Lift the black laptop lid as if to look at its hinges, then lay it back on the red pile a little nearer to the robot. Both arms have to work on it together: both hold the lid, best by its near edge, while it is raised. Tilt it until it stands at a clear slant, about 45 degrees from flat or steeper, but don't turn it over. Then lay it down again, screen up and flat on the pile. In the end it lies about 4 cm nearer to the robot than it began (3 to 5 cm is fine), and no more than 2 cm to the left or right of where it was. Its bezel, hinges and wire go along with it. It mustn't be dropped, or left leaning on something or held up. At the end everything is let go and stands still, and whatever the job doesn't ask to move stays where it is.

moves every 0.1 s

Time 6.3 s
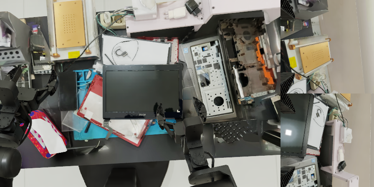C587 R535712256485561578598500519106e559638129 L419707282507556582600501490105e411662147

R500503496501497495492 L511503493503505504492
R500506493502493490492 L522506486506509508492
R498510488502490486484e528490506 L534515476506513510484
R498512487502489484484e530490507 L539516473507516511484e467480488
R496515484502487482484 L544519469508518513484e466482493
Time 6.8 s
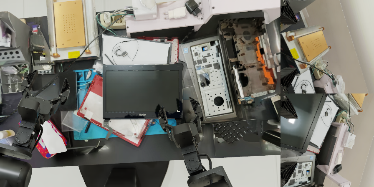C587 R536715254487560579593479530091e568635131 L430709276514547587595518475091e402655141

R496516483503487481484 L547521467509519514484
R496520482503486480484 L551525464509520514484
R496522481502485479484 L551526464510521516484
R496524482503485478484 L553528464511522516484
R497525483503485478484 L553528464512522516484
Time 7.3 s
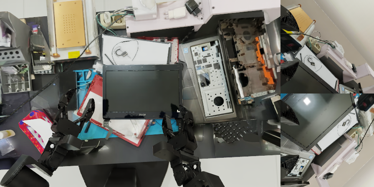C587 R535726245491558581563441550063e576634136 L458721258535535587567555450064e393653144

R497527482503485478485 L552530465511521516484
R497527484503485478490 L551531466511521516484
R497529484503486479495 L549530468511520515484
R498528485503487480500 L547530470511519514489
R498528485502488482500 L544528473510518513494
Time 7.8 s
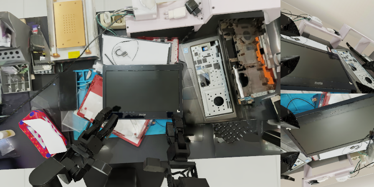C587 R535739237493556582520420556051e577639141 L482736241556531577528580448042e397660152

R498525488503489483500 L540528475509516512500
R498522490503490486500 L533524479508513511500
R498521491502492488500 L529522481506512509500
R499512495501496493500 L517512490503507505500
R498504499 L505504498
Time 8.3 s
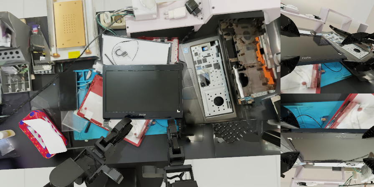C587 R534748232493555583496416555051e574645144 L496746233565532568505588453041e403664157

hold
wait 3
R495513504500500500492 L500501500
R489525508500501500492 L499502500
R490524516500501501490 L498502500
R494518521500500501493 L499502499
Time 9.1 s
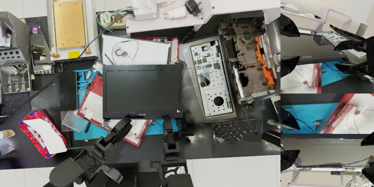C587 R532756236493555583497416555042e569651147 L495746233565532568505588453041e403665157

R499512520 L498502499
R498509515 L498502500
R498506511 L498502500
R498504510 L498503500
R499504504500500500492 L499502500
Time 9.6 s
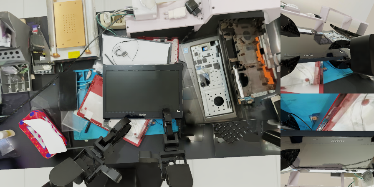C587 R531760243493554584497416554038e567655151 L494748233565533568505588453041e403665158

R499504499500500500492
R499495497502499501484
R498487499504499501484
R499481499504499500484
R499478500504499500484
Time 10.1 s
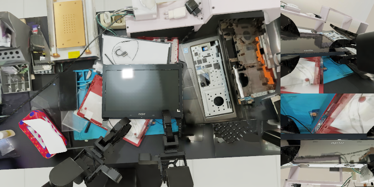C587 R530755243492550586496414550024e568654150 L494748233565532568505588453041e404665158

R500482501504500501485 L505503507
R501488501503500500486 L511505513
R502495501502500500487 L517507518
R503498500501500500492 L520509519
R503499500500500500492 L517508517
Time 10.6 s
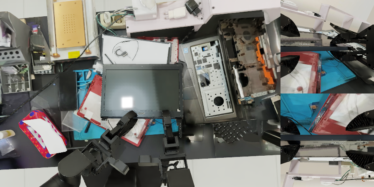C587 R530751243491547588496412547020e569652149 L501751240565532569505588453041e410668163

R502500500500501500492 L513506514
L507506506500501501492
L503505500500501500492
R502493502 L500496498500500501484
R502486503 L500487501500500501484e487497499
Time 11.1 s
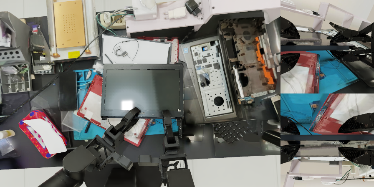C587 R530749243492547588497412547020e570651148 L504751243565533568505588453029e412669166

R500475506 L499476504500500500484e481495497
R499468509 L499469506501501501484
R498463513 L500464510501500500487
R498463515501500501489 L499463513500500500489
R498460518493500501490 L499460516492501500490
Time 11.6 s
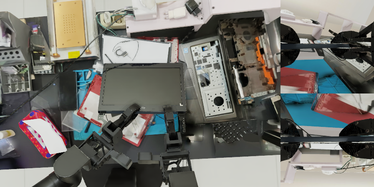C587 R530733249492550586497413550012e576646147 L503735248565536567503587451011e404667164

R498458520484500500491 L499458518485501500492
R498456520483500501492 L498456518483501500495
R498457520484501501495 L499457518483500500495
R498462519487500500495 L499463517486500499490
R499467519489500501491 L500467517488500499490
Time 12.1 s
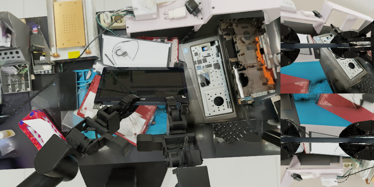C587 R530717255493576565497435576011e585643153 L503719255566556550501566425011e400666164

R499477514493500501491 L499478512492500499490
R499483511498500500491 L500483509497499499490
R499492505 L500492504
R499494505 L500495503
R499496504 L500497502
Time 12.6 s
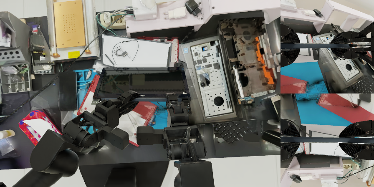C587 R530712257492579560497439579011e586645157 L503714257566559547502561421011e402667166

R499497503 L500497501
R499497503 L500497501
R499497503 L500497501
R500497502 L500498501
R500498501
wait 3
R500503492503500500504 L501504490503500500504
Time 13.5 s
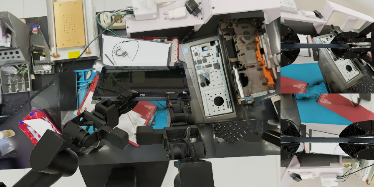C587 R530711258492578563497437578011e585645156 L503713258566557549502563423011e401667165

R500507483506500500500 L501507481506500500500
R501520468508500500500 L502520467509501500500
R502527462512499500500 L502527461512501500500
R502536460513499499500 L502537459513501501500
R502540464513499499500 L502541463514500501500
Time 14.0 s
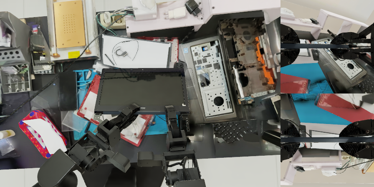C587 R530719247492562578497421562011e584637146 L503720247566545561504579438011e398663158

R501545469514500499500 L501546469515500501500
R501547474516500499500 L501548473516500502500
R501546478508500500500 L501547477508501502500
R502543480 L501544479
R501538484 L500539484
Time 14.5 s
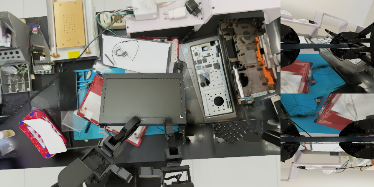C587 R531739236491543590497410543013e573644143 L504741235566530569504590457013e406666159

R500540483497500500500 L500540483497500502500
R500535486497500500504 L499535486497500502504
R499530488496500500500 L498530488497500502500
R498520491496500500504 L498519492498500502517
R499512493497500501500 L498511494498500502515
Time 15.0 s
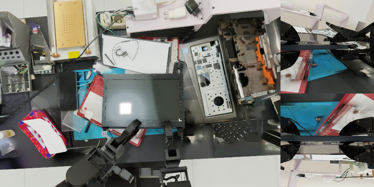C587 R531750232492543590496410543018e568650145 L505752231565531569503590456024e411668161

R499507494497500501504 L491502489498500501511e488497499
R499506495 L484496483499500501505e480494494
R499511494496500500500 L479494478
R500517492494500500500 L479492477
R499520492493500500500 L480489481499500501508
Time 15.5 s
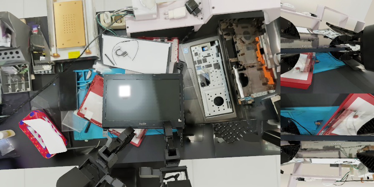C587 R531753232492547588496412546021e568650145 L497748223565532568503589455032e403664157

R499520493493500501504 L482486487499500501508
R499517493494500501500 L485487494500500501537
R499514494495500500504 L488490498500499501533
R499510495496500500500 L490493500500499501523
R499508495 L491494499500500501509
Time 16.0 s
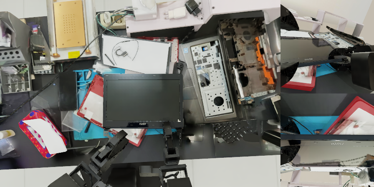C587 R531758231492552585496414551024e568652147 L492741220566532568503589455068e395660154

R499504497498500500514 L492497500
R499502498498500501510 L494499500
R500497493499500501507 L495501500
R502495485 L496503500
R503488478 L496504500
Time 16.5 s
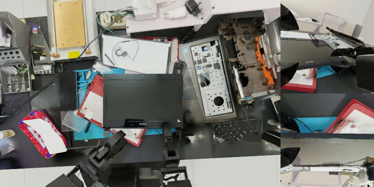C587 R531756228491552585497415552033e569649145 L491739220566532568503590456069e393659153

R504482475 L496504500
R503472477499500499538 L496504500
R503466481499501499538 L497503499
R503474487499501500528 L498502499
R502483491499500500511
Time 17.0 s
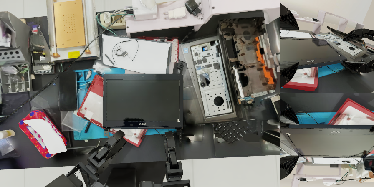C587 R532743221492552585496415552069e574639138 L491740220565532568503589455069e393659153

R503493495
R502499496
R502502497
R502502498
R502502498
R502502498
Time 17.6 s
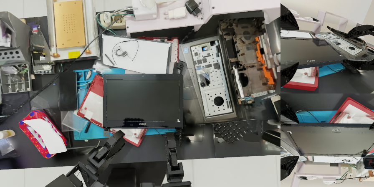C587 R532741220492552585496415552070e575638138 L490740220565532568502589455069e393659153

R501502498
R501502498
R501501499
hold
hold
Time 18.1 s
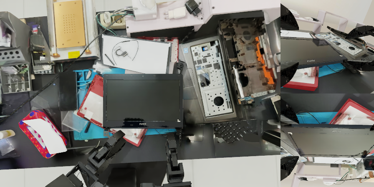C587 R532742220492553585496415553070e575638138 L490740220565532568502589455069e393659153

hold
hold
hold
hold
hold
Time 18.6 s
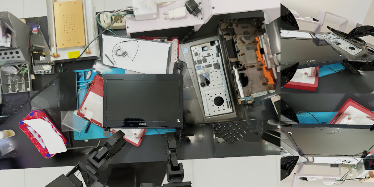C587 R532742220492553585496415553070e575638138 L490740220565532568502589455069e393659153

hold
hold
hold
hold
hold
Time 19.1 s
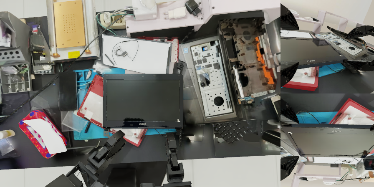C587 R532742220492553585496415553070e575638138 L490740220565532568502589455069e393659153

done
